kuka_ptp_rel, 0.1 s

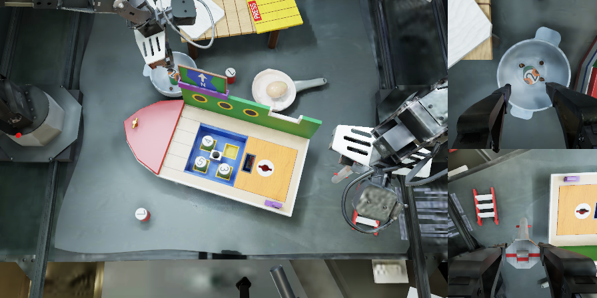R joints 32 -14 19 0 84 -38, -154 -231 218, -1 0 -100, 33 94 -1, 38. L joints 26 -5 33 -5 44 14, 142 147 109, 6 -31 -95, -97 -23 2, 40. Camera -313 20 825, 30 -1 -95, 0 -100 1

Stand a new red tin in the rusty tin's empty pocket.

R: GRIP(26.7)
L: PTP_REL {A1 -1.24, A2 2.30, A3 -3.59, A4 1.75, A5 1.53, A6 -5.00}
L: GRIP(41.4)
